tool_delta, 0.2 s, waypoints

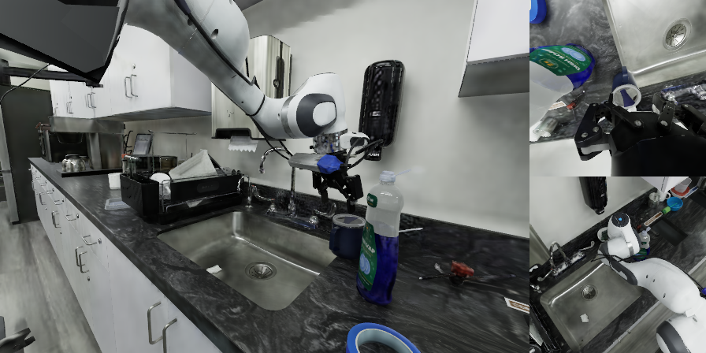R 212 179 585, 24 96 14, -51 0 86, 89. Camera 471, 1 16 99, 100 -3 0

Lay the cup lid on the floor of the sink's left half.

R500499507500500500500
